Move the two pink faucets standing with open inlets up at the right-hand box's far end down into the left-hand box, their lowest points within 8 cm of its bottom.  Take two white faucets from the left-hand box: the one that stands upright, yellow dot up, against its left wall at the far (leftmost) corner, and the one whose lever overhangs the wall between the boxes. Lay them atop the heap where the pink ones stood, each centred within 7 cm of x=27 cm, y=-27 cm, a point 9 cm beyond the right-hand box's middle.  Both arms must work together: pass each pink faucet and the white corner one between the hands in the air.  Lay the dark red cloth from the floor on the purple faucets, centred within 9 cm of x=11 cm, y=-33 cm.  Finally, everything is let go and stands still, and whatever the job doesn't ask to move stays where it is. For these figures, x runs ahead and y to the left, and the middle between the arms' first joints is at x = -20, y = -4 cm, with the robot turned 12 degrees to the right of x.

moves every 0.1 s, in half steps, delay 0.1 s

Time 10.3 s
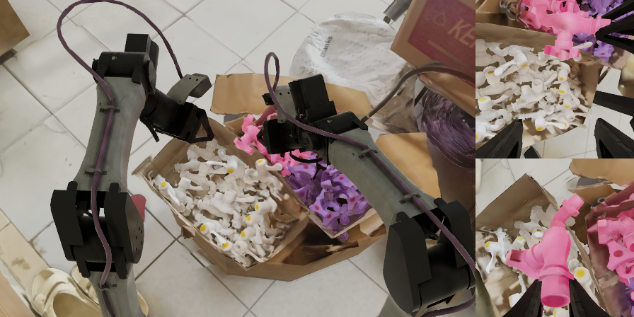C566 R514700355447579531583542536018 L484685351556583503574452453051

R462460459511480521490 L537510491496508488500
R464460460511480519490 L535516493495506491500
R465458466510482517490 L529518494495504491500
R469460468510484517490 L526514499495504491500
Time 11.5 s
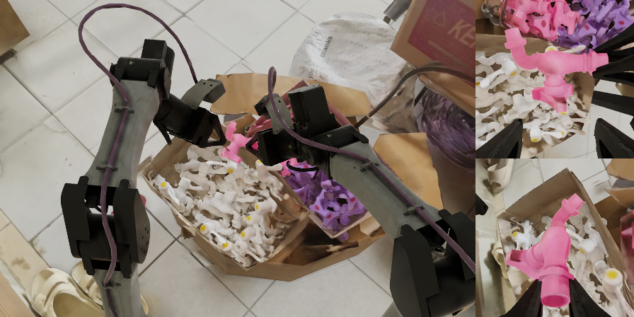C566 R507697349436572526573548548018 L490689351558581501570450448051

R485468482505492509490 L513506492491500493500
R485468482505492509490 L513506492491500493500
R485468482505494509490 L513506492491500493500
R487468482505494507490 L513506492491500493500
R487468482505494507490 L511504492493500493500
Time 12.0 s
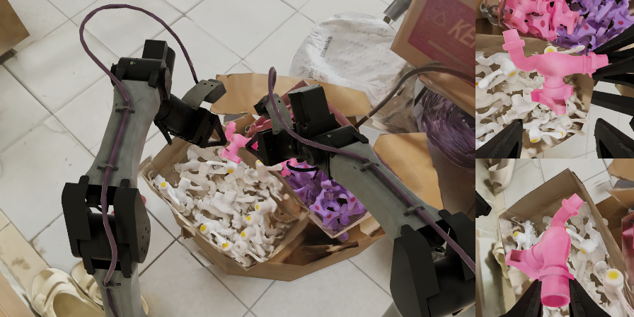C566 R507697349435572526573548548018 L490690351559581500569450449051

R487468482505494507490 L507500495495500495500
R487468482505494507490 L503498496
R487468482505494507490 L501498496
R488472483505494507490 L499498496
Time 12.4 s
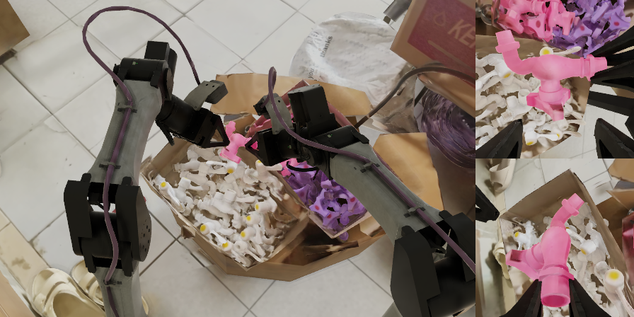C566 R507697348435571526573548549018 L491690350561580499568447449051

R492486487503496506490 L499498496
R497500492 L499500496
R499508496 L499500496
R498504498 L499500496
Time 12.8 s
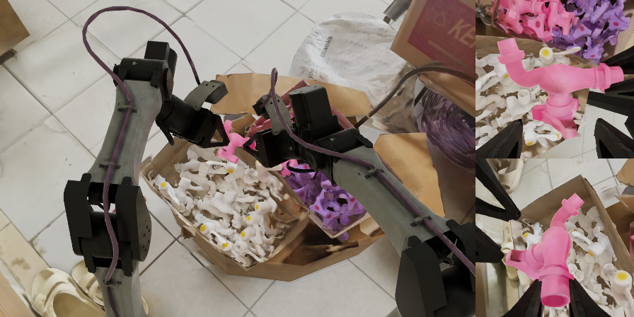C566 R506693346432569526570549552018 L492690350561579499568447449051

L499500496
L499500496
hold
L499500496
L499500496
L499500496
L499500496
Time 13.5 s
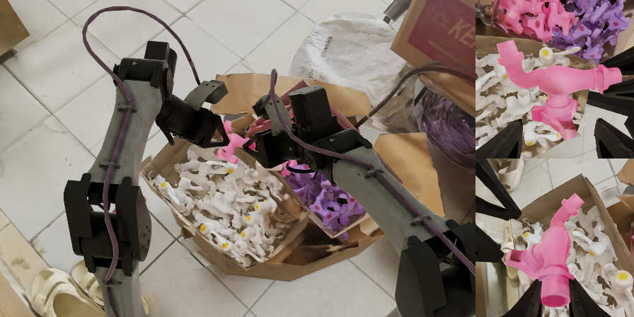C566 R506693346432569526570549552018 L492690350561579499568447449051

hold
hold
hold
hold
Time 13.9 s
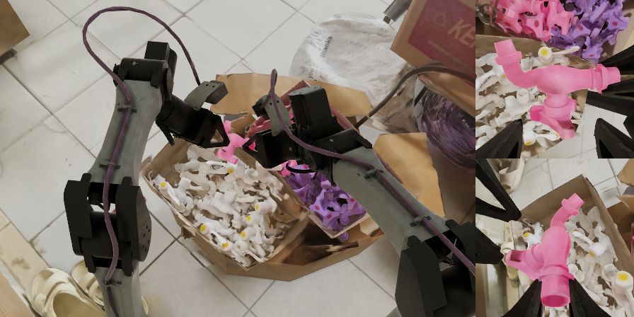C566 R505693346432568526570549552018 L492690350561579498568447450051

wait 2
L508516499500498500500
L516528498
L522534499500496500500
L523520509506498499500
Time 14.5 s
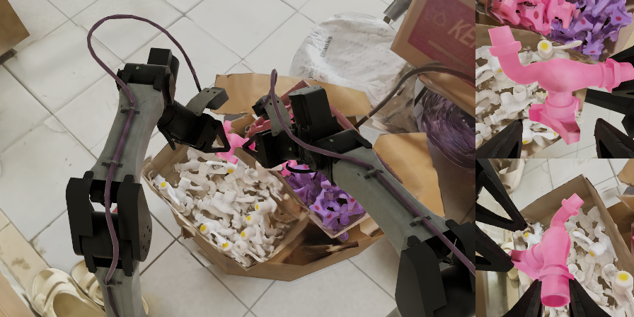C566 R505693346432568526570549552018 L492695348561579495569444453051

L520508513510498499500
L516502516510498501500
L514502514510498501500
L516502512510500501500
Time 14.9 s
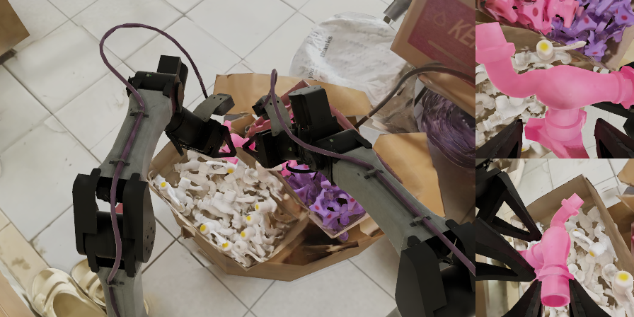C566 R505693346432568526570549552018 L495699348561579495569444454051

L513504510510500501500
L513502510510500501500
L510498513508500501500
L506492513510500501500
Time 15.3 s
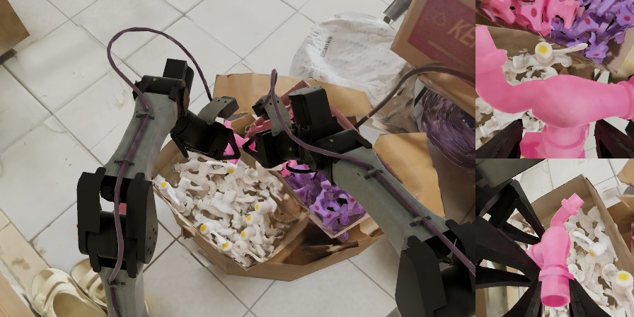C566 R505693346432568526570549552018 L497701348561579495569444454051

L502488514510500501500
L502488512508500501500
L501490510508500501500
L501490510508500501500
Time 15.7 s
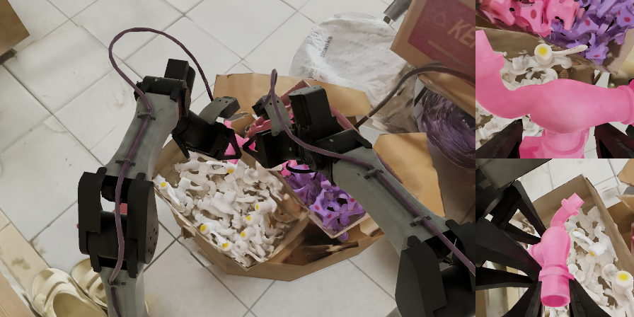C566 R505693346432568526570549552018 L498701348561579495569444454051

L501490510508500501500
L501490510508500501500
L501490510508500501500
L501490508506500501500
L501490506506500501500
L501490506506500501500
L501490506506500501500
L501490506506500501500
L501490506506500501500
L499490504
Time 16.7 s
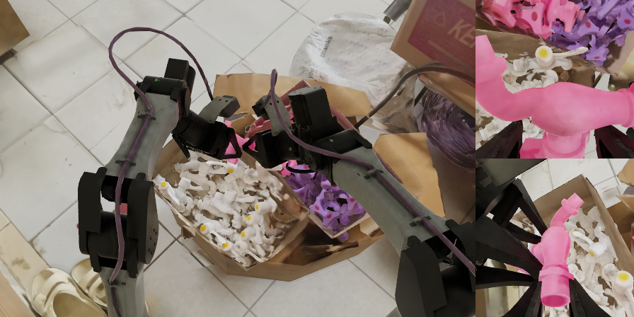C566 R505693346432568526570549552018 L498701348561579496569444454051

L499490504
L499490504
L499490504
L499490504
L499490504
L499490504
L498490502
L498490502
L498490502
L498490502
L498490502504500501460
L498492502504500501460
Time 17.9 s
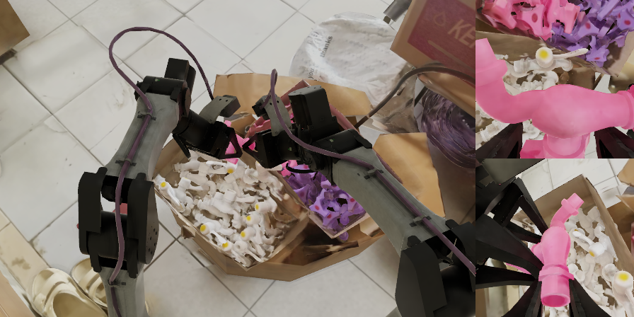C566 R505693346432568526570549552018 L498701349561579496569445453045

L500490502504500499461
L500490502504500499461
L500490502504500499461
R500502500500500500517 L500490502
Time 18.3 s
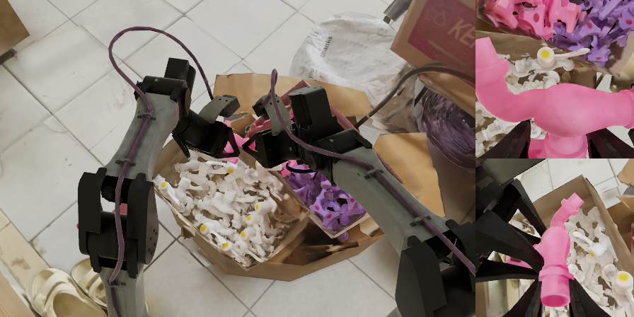C566 R505693346432568526570550552018 L498701349560580497569445453039

R500502500500500500517 L500490502
R502502500500500500514 L502492502
hold
L502504498
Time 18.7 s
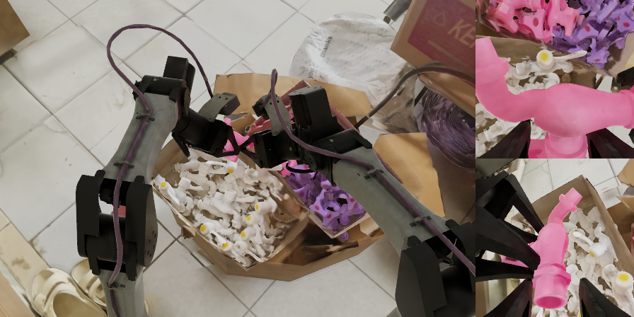C566 R505693346432568526570550552033 L498699349561579499569446452039

L500506498
R528488496497500496500 L486522502
R552474493497502492500 L471536508496500503490
R564494508495504480500 L469546494496500513490
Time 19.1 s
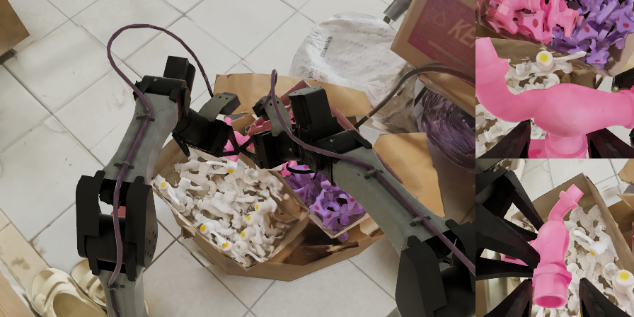C566 R505693346432568526570550552033 L498699349561579499569446451039

R569508531496506472500 L469554482497500523490
R562522540498506470500 L468556474496498527490
R561548546493506465500 L473548467499498534490
R562572542487506459500 L480534468505498538490
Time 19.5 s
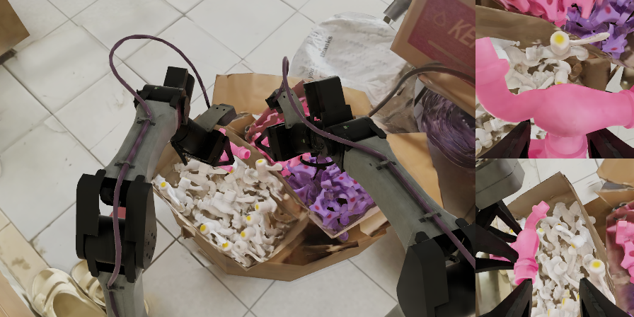C566 R514693349439575526575545549033 L494707346554584497574451453039

R558566541489506461500 L486528470505498536490
R562564544491506461500 L484534468503496540490
R567562546490508459500 L478540469502494542490
R562554544491506463500 L476540471501494540490
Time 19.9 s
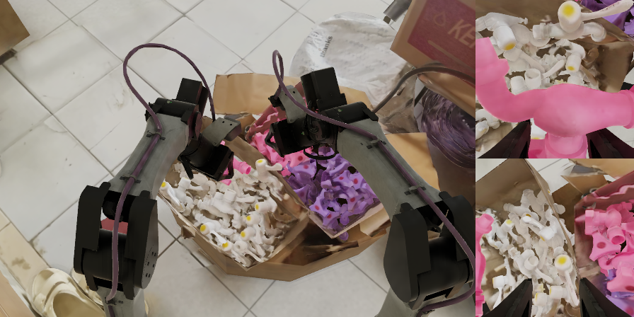C566 R521703356452585523583535544033 L494710339539592498580466451039

R558566543491506463500 L477542465502494542490
R554574539489506465500 L475542463502492546490
R544564530492504471500 L476534471501492540490
R530568526493504479500 L476538475501492538490
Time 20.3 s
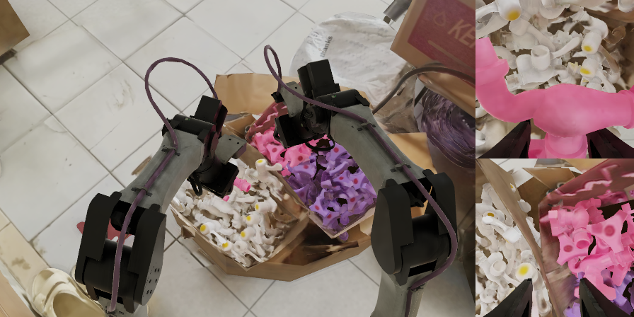C566 R527712363465591521588524541033 L493715332520598499585482451039

R517566522496502484500 L473542479503492536490
R507564525498502488500 L473544475503492534490
R507546523501502492500 L478546483501494526490
R509524519503502494500 L483540496502494518490
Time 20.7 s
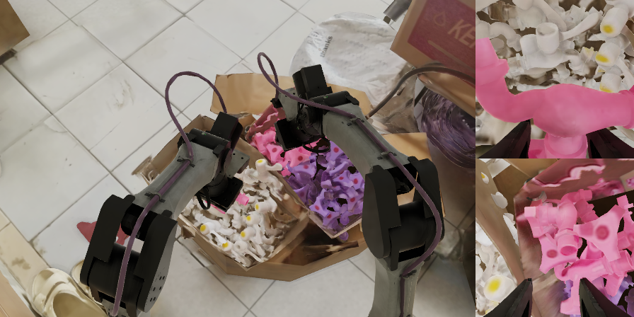C566 R529722364470594518590521539033 L492721327506600499588494452039

R510508515503502494500 L485538506504496512490
R510508511501502494500 L487540506501496510490
R511508509499502494500 L488540502499496508490
R511508507499502494500 L488542498497498508490
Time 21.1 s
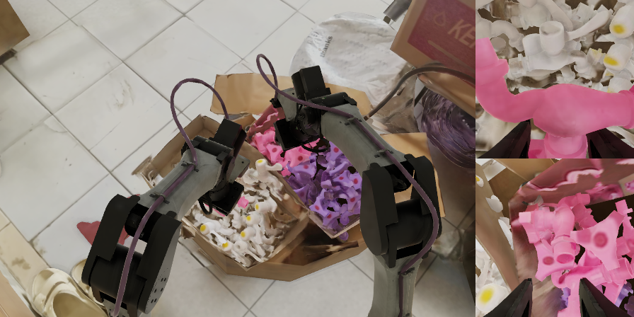C566 R528723366471594519590520539033 L492723327503600503588498453039

R511508507499502494500 L487544496495498509490
R511508507499502494500 L487546494493498509490
R511508507499502494500 L487548494493498509490
R509508507499502494500 L487544494491498509490
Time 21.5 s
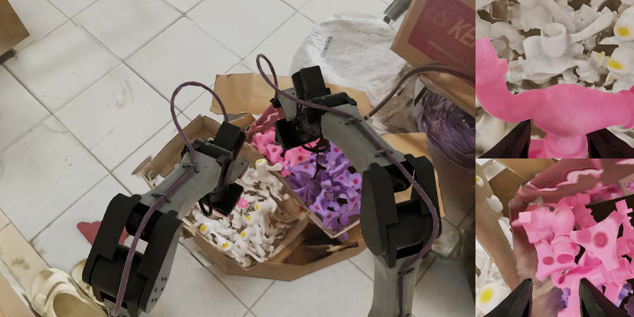C566 R529723366471594519590520539033 L491725328503600504588499453039

R509508507 L487538492491498509490
R506508503 L487532492493498509490
R506508501 L487528494493498509490
R506508501 L487528492493498509490
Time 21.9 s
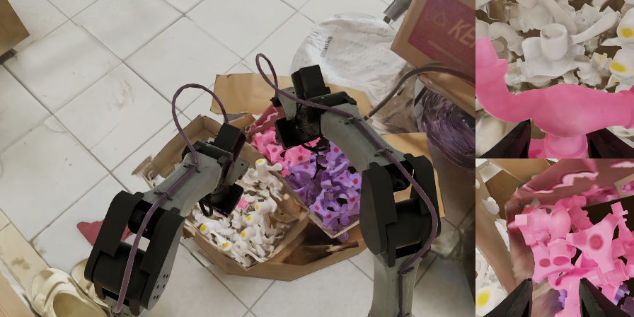C566 R529723366472594520590519539033 L491727328503600504588499453039

R506508501 L487528492491498509490
R506508499 L487528492491498509490
R504508499 L487528492491498509490
R504508499 L487528492493498509490
R504508499 L487528492493498509490
R506508499 L489524493493498507490
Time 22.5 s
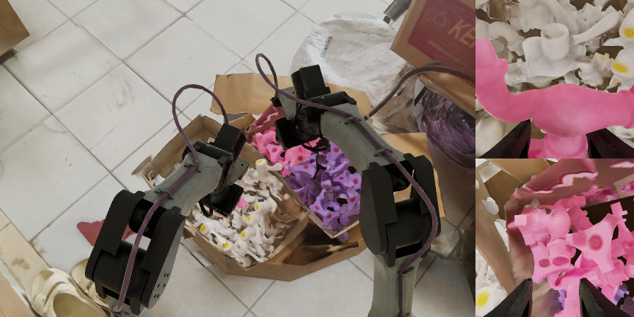C566 R529723367472594520590519539033 L491728328502600503589499453039

R506508499 L491518493495500507490
R504506499 L491518493495500507490
R504504499 L491518493495500507490
R504504499 L491518493495500507490
R504506497 L493518493495500507490
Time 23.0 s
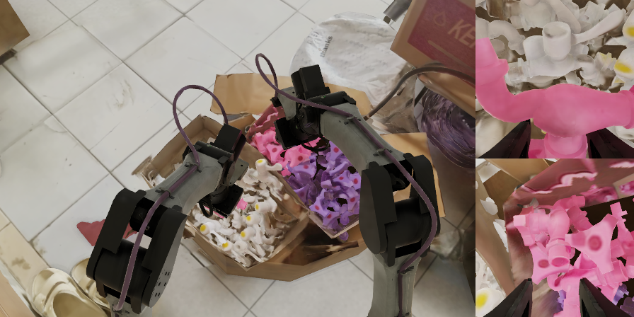C566 R529723367472594520590518539033 L491728328502600503589500454039

R504506497 L493516495495500505490
R504506497 L496508497
R504506497 L496504499
R504506497 L496502499
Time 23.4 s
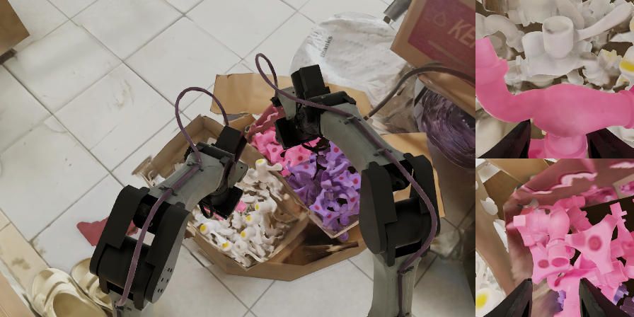C566 R529723367472594520590518539033 L490730327500600501588501453039

R504506497 L496502499
R504504497 L496502499
L496502499
L496502499
L498502498
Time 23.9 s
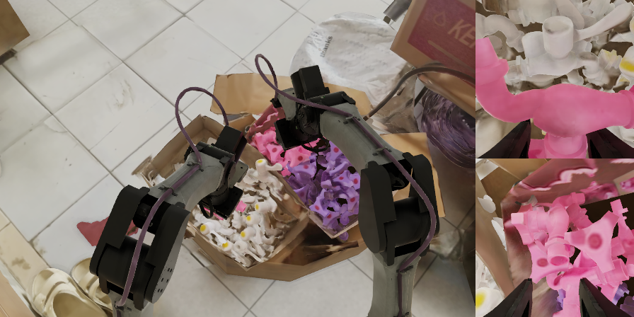C566 R529724366473594519591518538033 L490730327500600501588501453039

L498502498
hold
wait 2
R495516507 L500516500
R493530511 L500530500
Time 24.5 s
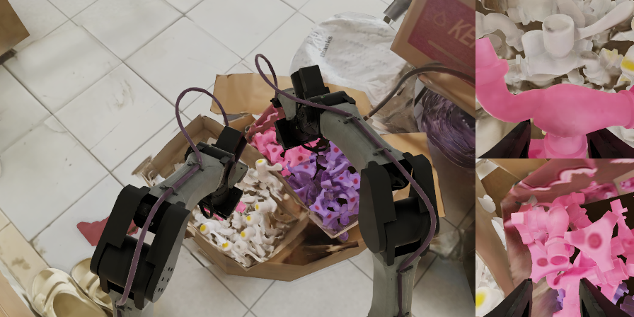C566 R529724366473594519591518538033 L490731327500600501588501453039

R492538515 L500538500
R494530513 L500530500
R494518515 L500526502
R492508515506500501500 L501522504
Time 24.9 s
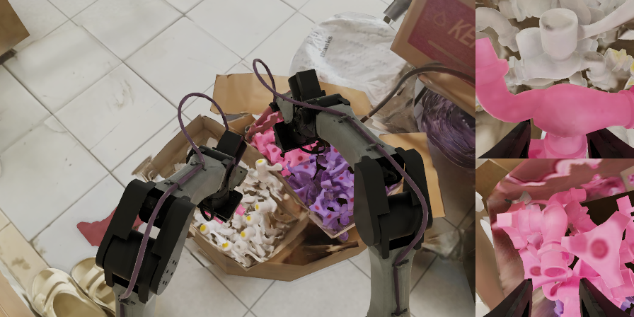C566 R529730367474595517591518538033 L490735326499600499588501453039

R490508515506500501500 L501524504
R490512513 L500526500
R489514512 L500524500
R489514510 L500524500
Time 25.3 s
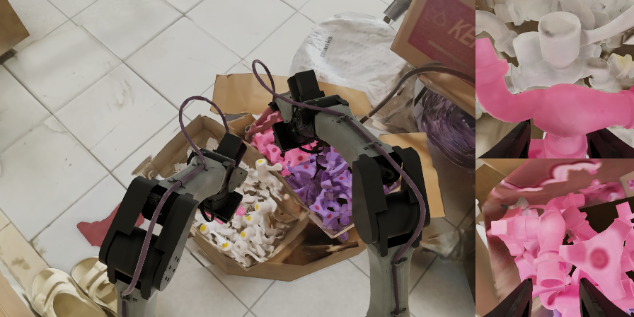C566 R529731368474595518591518538033 L490738327499600500588501453039

R489510510 L500520502
R489504508 L500514502
R489502508 L500510500
R491500505 L500506500
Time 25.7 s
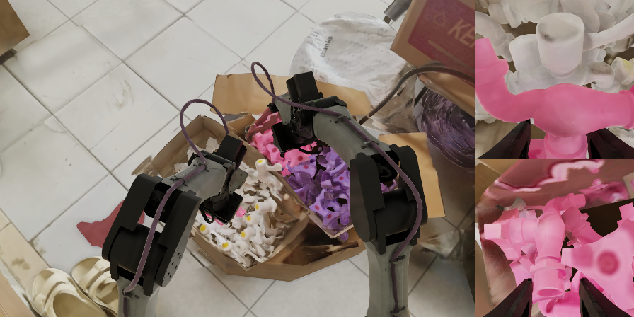C566 R529733369474595518591518538033 L490741327499600500588501453039

R491500505 L500506498
R491500505 L500506498
R491500505 L500506498
R491500505 L498506498
R491500505 L498506498
R492500503 L498506498
R492500503 L500506498
R492500503 L499506496
R494500503 L499504496
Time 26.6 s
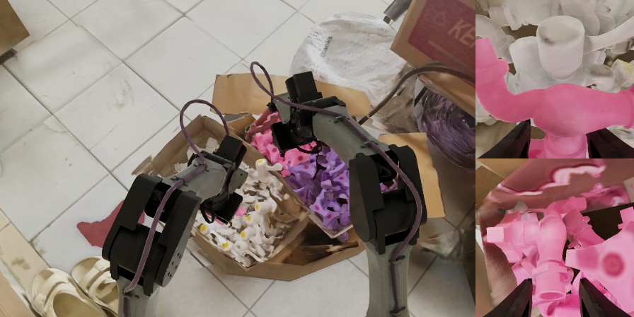C566 R528733369474595519591518538033 L490741327499600500588501453039

R494502503 L498504498
R494500503
R494500503
R494500503
R494500503
R494500503
R496500501
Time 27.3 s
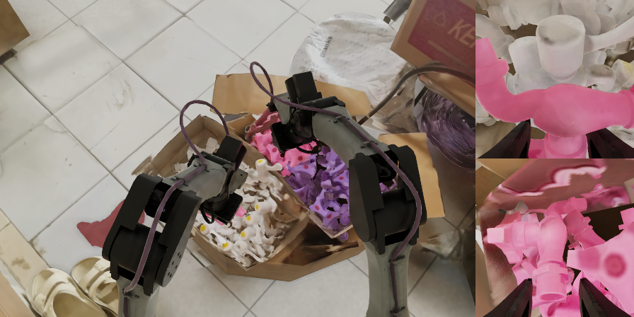C566 R528733369474595519591517539033 L490741327499600501588501453039

hold
hold
hold
hold
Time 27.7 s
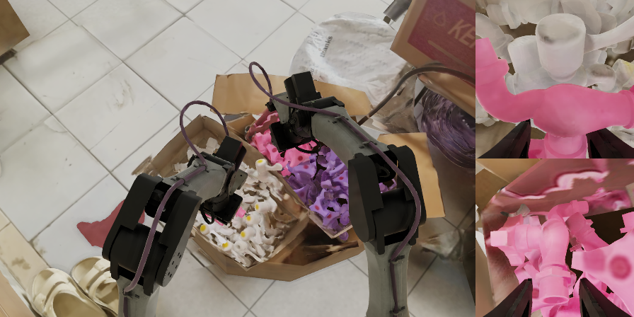C566 R528733370473594519590517539033 L490741327499600501588501453039

R502502498500500500466 L500500498500500500514
R502502498500500500466 L500500498500500500513
R502502498498500500484 L500498500500500500512
R502502498498500500484
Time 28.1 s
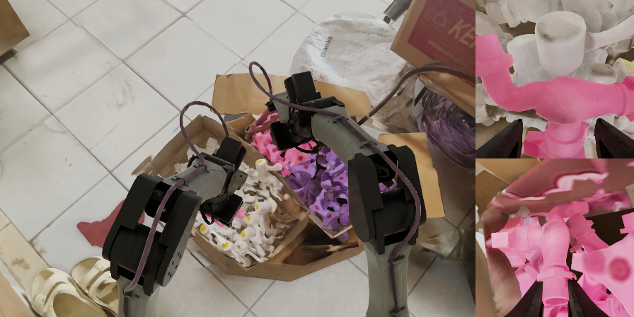C566 R528733370473594520591517539016 L490742327499600500588501453051

R502502498498500500484
hold
R496476497 L502462502
R490450497 L502426500
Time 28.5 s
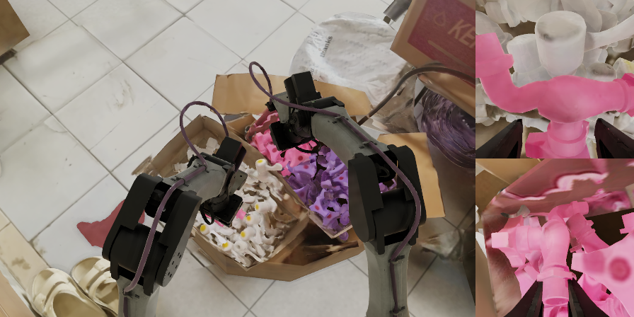C566 R528733370473594520591517539016 L490742327499600500588501453051

R487412494504496501490 L503390506501498496500
R486382488508492503490 L508360517505498491500
R489360477515484506490 L518346526506496481500
R491340475524478511490 L517350524501494474500
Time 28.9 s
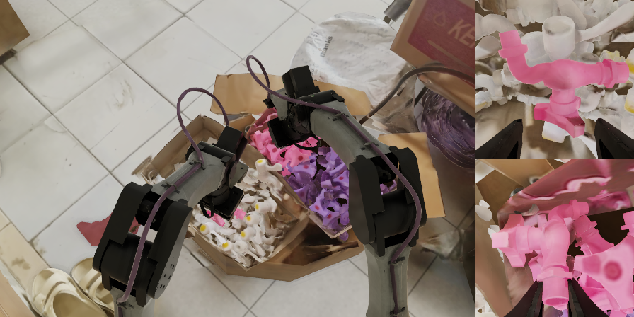C566 R526727369474595518590518539016 L491729328500600501589500453051

R488362471530472512490 L516366516496494468500
R487402463530470514490 L517380510494496467500
R488446457524468511490 L521388505494498467500
R485466462526468513490 L525388507495498466500
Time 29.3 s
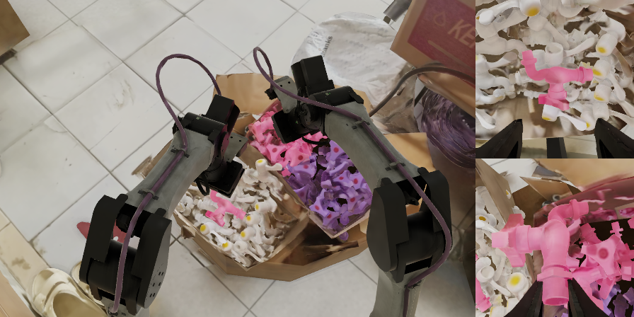C566 R525709364467591526585516550016 L493711334512599502590490457051

R482460468530468514490 L526384511497498466500
R480446472536466515490 L526384511499498466500
R477434477541466519490 L526388511499498466500
R475432477543464518490 L525394509497498464500
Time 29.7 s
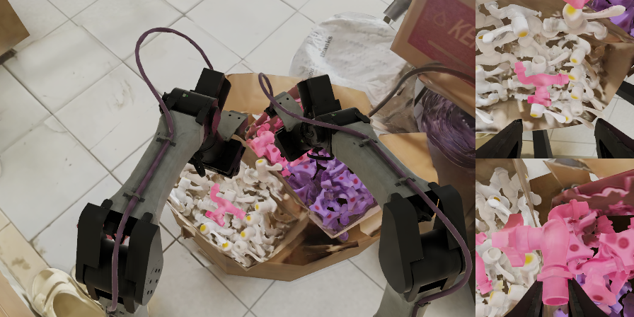C566 R524710357461588527577515562016 L495696338526597504589478459051

R477438477539466517490 L525404507495498466500
R476440471541462519490 L533456504494500473500
R475440467543460520490 L540504497491500481500
R478446473537466517490 L535524493492500485500
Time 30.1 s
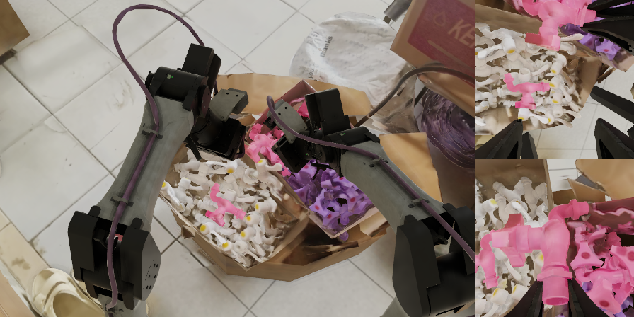C566 R521706351451581531566511574016 L498684341537593505586467461051

R476442475539468517490 L528518498494500489500
R479442479539468517490 L523502503499500490500
R484446472537470517490 L519492506501500490500
R487450482530476514490 L517490504501500490500
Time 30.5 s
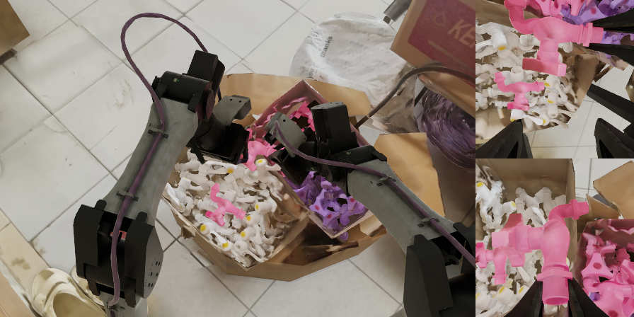C566 R519703346443575533556506583016 L499688340539592502585465462051

R488452485528478512490 L517490504501500492500
R488456487526480513490 L515490504501500492500
R489458481526480511490 L515490504501500492500
R491458481524482511490 L515490504501500492500
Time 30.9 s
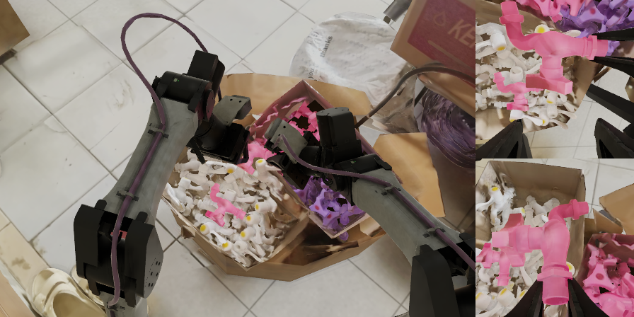C566 R517701343437570534548500588016 L500688340539592502585464462051

R491456481524482511490 L515490504501500492500
R491458481524482513490 L515490504501500492500
R494462483522484511490 L513490504501500492500
R494466489517488510490 L511490505503500494500
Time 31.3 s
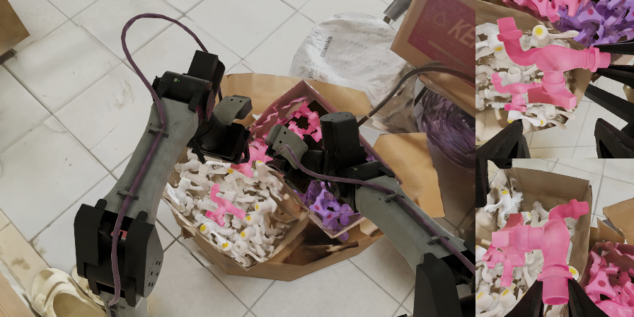C566 R516699340433566534542496591016 L500688340541591501585463462051

R495466495515490508490 L506492503
R497466496513492506490 L504494501
R497468494513494506490 L504494499
R499470496513494506490 L502494500
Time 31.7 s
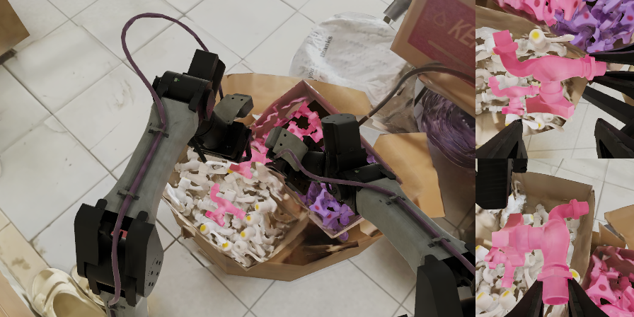C566 R516699340431565533539495592016 L501688341542591502584462462051

R499470496511496507490 L502494498
R499470494511496507490 L502494498
R499470494511496507490 L502494498
R499470494511496507490 L502494498
R499472494511496507490 L502494498
R499472494511496507490 L500496500
R499472494511496505490 L500496500
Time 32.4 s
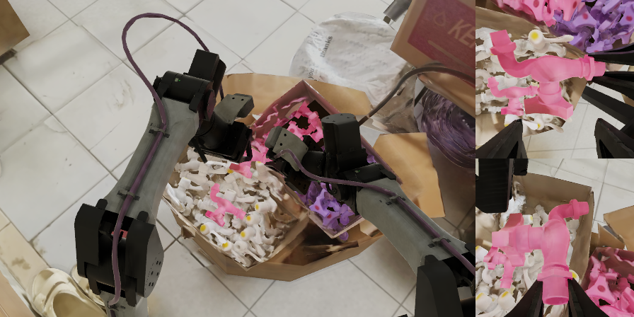C566 R516698340431564534539494592016 L502688341542591502584461462051

R499470494511496505490 L500496500
R499470494511496505490 L500496498
R499470494511496505490 L500496498
R499472494511496505490 L500496498
R499472494509496505490 L500496498
R499476494509496505490 L498496498
R499484494507496505490 L498496498
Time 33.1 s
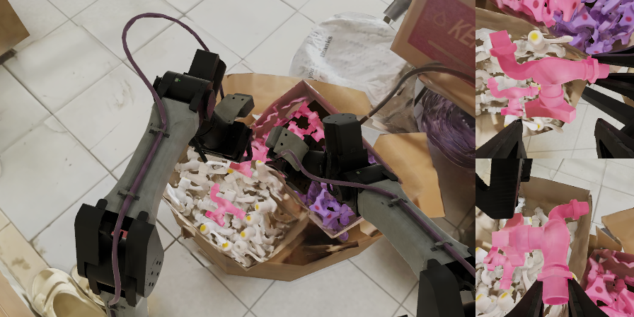C566 R516697340431563535539493592016 L502688341543590502584461462051

R499484494507496505490 L498496498
R499484494507496505490 L498496498
R499484496507496505490 L498496498
R499482496506496503490 L500496498
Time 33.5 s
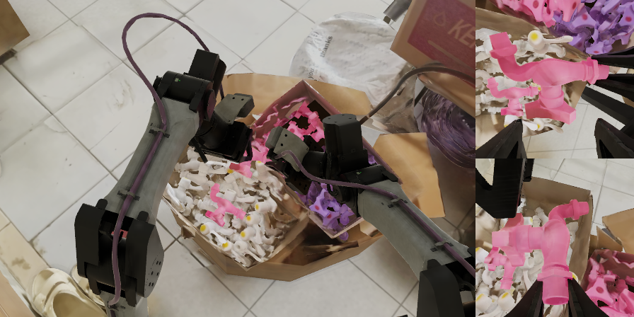C566 R516697340431563534539493592016 L502688341543590502584461462051

R499482496506496503490 L498496498
R499484496506496503490 L498496498
R499484496506496503490 L506516499500498502500
R499484496504496503490 L510534499501496504500
R499484496504498503490 L512544498501494506500
R499484496505498505490 L510540501503494508500
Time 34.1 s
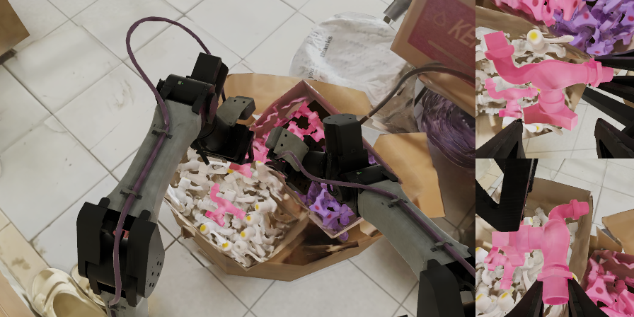C566 R516697340431563534539492592016 L503691340542591501584461463051

R499484496505498505490 L505522509505494507500
R499484496504498503490 L502516512507496505500
R499484496504496503490 L499516510507496505500
R499484496504496503490 L501522506505498505500
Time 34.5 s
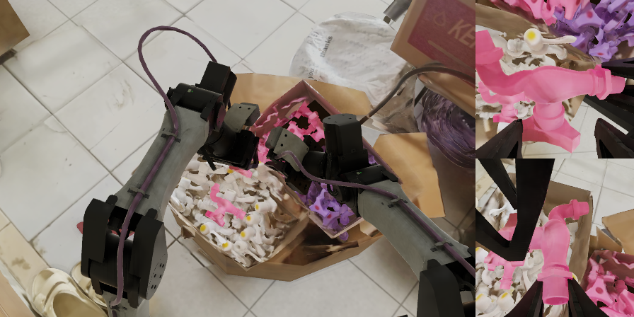C566 R516697340431563534539492592016 L505695340542591502585462464051

R499484496505498505490 L501522504503498506500
R500482498505498505490 L503520506
R500482498507498505490 L503522504
R500482498507498505490 L501522504
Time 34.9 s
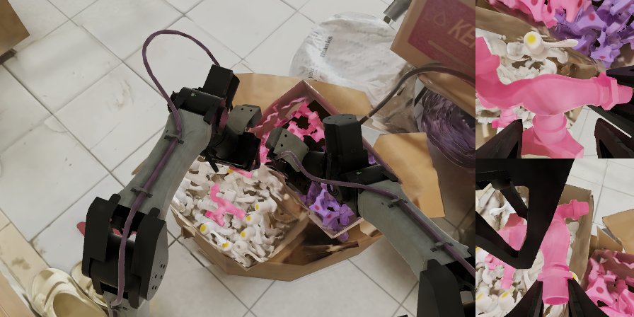C566 R516697339431563534538492592016 L506697340542591503585462464051

R500482498507498505490 L496520503
R500482498507498505490 L494518501499498506500
R500482498507498505490 L492516501499498506500
R500482498507498505490 L492516499499498506500
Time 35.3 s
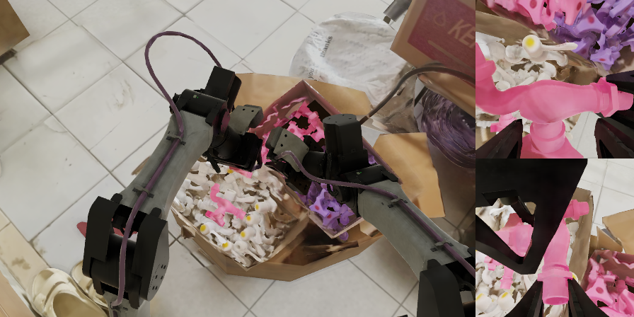C566 R516697339430563534538492592016 L507698341542591504585462463051

R500484498504498503490 L492516499499498506500
R500486498 L492516499499498506500
R500488500 L492514497499500506500
R500488500 L492514497499500506500
